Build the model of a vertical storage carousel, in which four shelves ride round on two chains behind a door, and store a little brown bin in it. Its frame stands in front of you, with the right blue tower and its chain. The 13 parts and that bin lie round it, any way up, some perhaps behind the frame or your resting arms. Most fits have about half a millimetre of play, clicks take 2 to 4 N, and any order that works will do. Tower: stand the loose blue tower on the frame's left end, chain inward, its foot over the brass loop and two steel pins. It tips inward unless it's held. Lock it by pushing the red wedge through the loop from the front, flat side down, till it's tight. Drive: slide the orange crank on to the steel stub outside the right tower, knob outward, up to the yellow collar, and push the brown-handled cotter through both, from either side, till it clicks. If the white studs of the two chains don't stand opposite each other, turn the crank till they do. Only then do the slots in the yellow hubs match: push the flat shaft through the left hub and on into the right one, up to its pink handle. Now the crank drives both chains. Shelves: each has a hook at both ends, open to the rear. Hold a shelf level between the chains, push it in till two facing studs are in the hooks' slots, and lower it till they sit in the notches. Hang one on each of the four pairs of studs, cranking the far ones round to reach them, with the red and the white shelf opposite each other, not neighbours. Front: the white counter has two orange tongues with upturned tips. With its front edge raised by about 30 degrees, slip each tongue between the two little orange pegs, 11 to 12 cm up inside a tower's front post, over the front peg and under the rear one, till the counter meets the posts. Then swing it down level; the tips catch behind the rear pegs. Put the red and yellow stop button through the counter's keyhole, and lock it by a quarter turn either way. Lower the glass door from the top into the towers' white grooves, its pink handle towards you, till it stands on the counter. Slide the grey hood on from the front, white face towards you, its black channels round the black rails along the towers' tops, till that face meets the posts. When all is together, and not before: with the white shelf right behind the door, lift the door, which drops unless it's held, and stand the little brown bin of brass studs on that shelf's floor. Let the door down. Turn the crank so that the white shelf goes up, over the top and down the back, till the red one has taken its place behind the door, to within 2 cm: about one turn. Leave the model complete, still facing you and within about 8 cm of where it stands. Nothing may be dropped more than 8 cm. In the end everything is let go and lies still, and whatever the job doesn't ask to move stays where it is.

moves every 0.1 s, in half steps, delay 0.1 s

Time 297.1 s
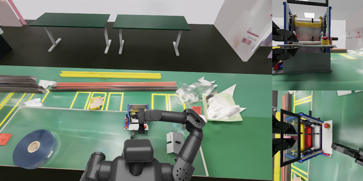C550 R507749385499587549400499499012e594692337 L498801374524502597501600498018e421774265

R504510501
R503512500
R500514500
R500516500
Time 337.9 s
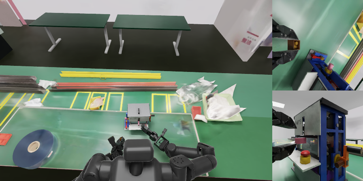C550 R515787377428501569500600499046e621733297 L469810357505568573588462529032e404761252

R500506500 L548468522513518526490
L555466522518520527490e534532531
L553466522520520527490e532528527
L551468518522516525490
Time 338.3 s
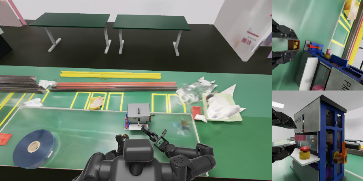C550 R515788377428500569500600499046e621734298 L477804361502561579596477515032e408766258

L548468519526514523490
L532482510516508512490
L528486510516504509490
L526480516521504512490
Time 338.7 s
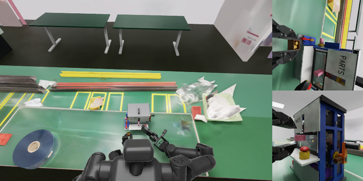C550 R515788377428500569500600500046e620734298 L484799364501549587599489505032e412769262

L530482513520504509490
L523484509517502507490
L521488505514500505490
L517490504510500502490
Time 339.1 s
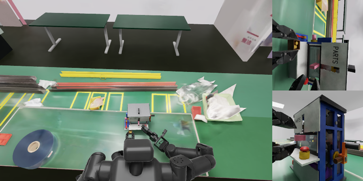C550 R515788377428500569500600500046e620734298 L489795366499536593600496502032e415771264

L512492504509500501490
L511490505509500501490
L512490504509500501490
L512490504509500501490
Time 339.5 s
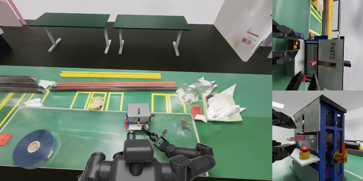C550 R515788377428500569500600500046e620734298 L491793367499529596600498502032e417772265

L510492502509500501490
L505496503
hold
Le506502492
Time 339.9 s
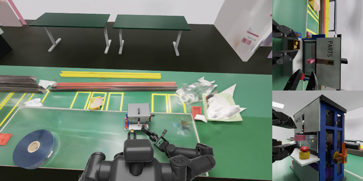C550 R515788377428500569500600500046e620734298 L492793367498526597600498502032e418772265

Le506500492
hold
hold
hold
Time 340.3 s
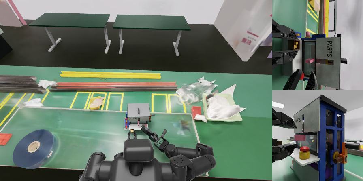C550 R515788377428500569500600500046e620735298 L493792368499526597600498502032e419773264

R486500512
R476500524
R479496519499498502500
R485494518
R485498521
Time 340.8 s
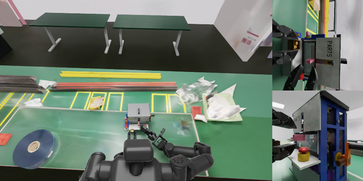C550 R511788380427501569500600499046e618736301 L492792368499525597600498502032e419773264

R482496519
R487498515
R490498515
R491498513
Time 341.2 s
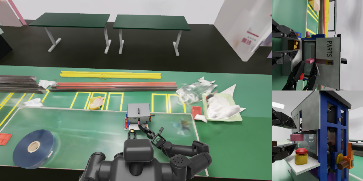C550 R508788382427500568499600499046e616737303 L492792368499526597600498502032e419773264

R491496513
R493498510
R495498511
R493498510
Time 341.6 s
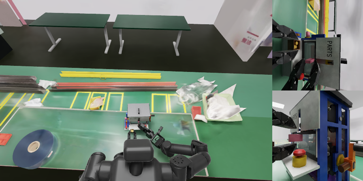C550 R507788384427500568499600499046e615738304 L492792368499525597600498502032e419773264

R497496508
R498496506
R499498504500500500463
R500498503500500500463
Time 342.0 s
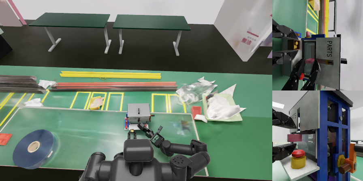C550 R506788385427500568499600499039e615739305 L493792368499525597600498502032e419773264

R500498503500500500472
R500498503500500500489
R500498503500500500489
R502498501502500501489
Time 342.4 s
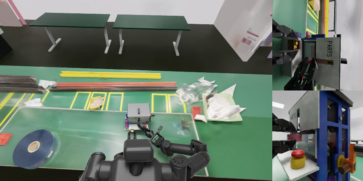C550 R506788385427500568500600499022e614739305 L493792368499525597600498502032e419773264

hold
hold
hold
hold
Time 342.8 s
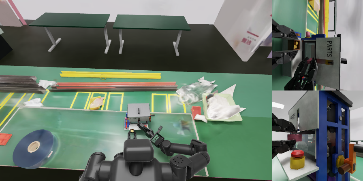C550 R506788385427500568499600499022e615738305 L493792368499525597600498502032e419773264

R500478500
R500456500
R499440502
R499440502
R500442500 L514500508
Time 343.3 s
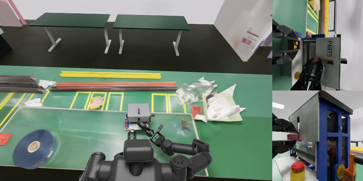C550 R506779385427500568499600499022e617735304 L493792368499525597600498502032e420773264

R500450500 L525500513
R500462500 L525496513
R500474500 L524498512
R500480500 L522498511
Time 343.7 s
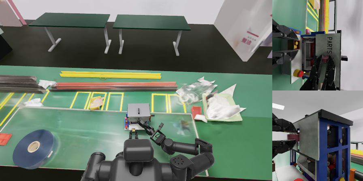C550 R506771385427500568499600500022e619732303 L497793370498526597600498502032e423774266

R500484500e504500491 L519498511
R500486500e504502491 L516498509
R502488501 L513498506
R500494500 L511498505
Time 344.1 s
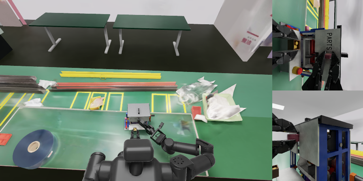C550 R506769385427500568499600499022e620732302 L500793372498526597600498502032e427776267

L513498506
L513498506
L511498505
L506498502
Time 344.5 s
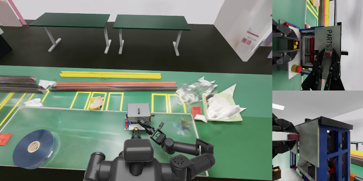C550 R506769385427500568499600499022e620732302 L502793373498526597600498502032e428776268

Le498500510
Le496500512
hold
hold
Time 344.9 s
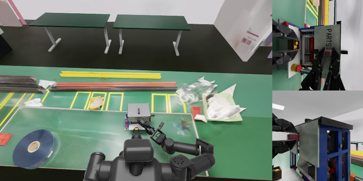C550 R506769385427500568499600499022e620732302 L502792373499526597600498502032e429776270

hold
L499498522
L501496544502498501490
L499494558
L500496556
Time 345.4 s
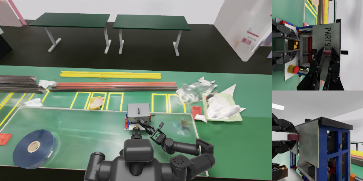C550 R506769385427500568499600499022e620732302 L503792379498525597600498503032e430777273

L497498557
L495496555
L497498535
L496498529e499498533
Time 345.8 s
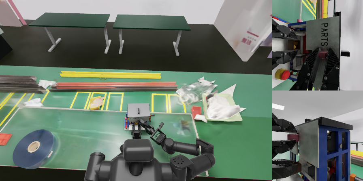C550 R506769385427500568499600499022e620732302 L502792388498525597600499503032e432777279

L501500530e496498537
L497494532
L498496523
L499498519
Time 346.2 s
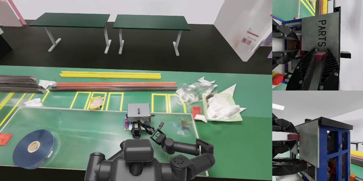C550 R506769385427500568499600500022e620732302 L502792393498525597600499503032e432777284

L500498517
L501498516e496496527
L500498514e492496529
L500496514
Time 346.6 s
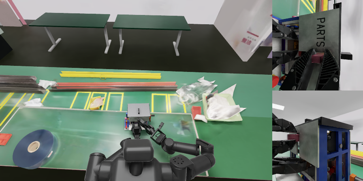C550 R506769385427500568499600500022e620732302 L502792396498525597600498503032e432777287

L499500512
L500500507
L501498506
L502498504e494496515
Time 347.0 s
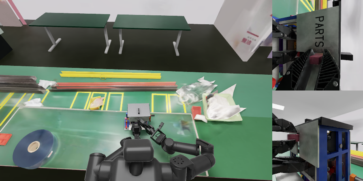C550 R506769385427500568499600500022e620732302 L502792398498525597600499503032e432776289

Le495496514
hold
hold
L500506500
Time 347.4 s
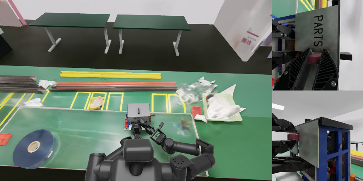C550 R506769385427500568499600500022e620732302 L502792399498525597600499503032e431776291

L500510500
L500512500
L501512498501498498490
L501514498
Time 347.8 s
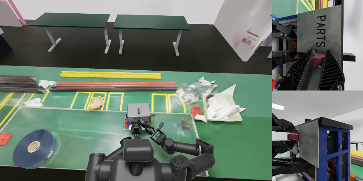C550 R506769385427500568499600500022e620732302 L501794399497524597600498504032e431776291

L504516498e494496513
L501510498e492496514
hold
hold
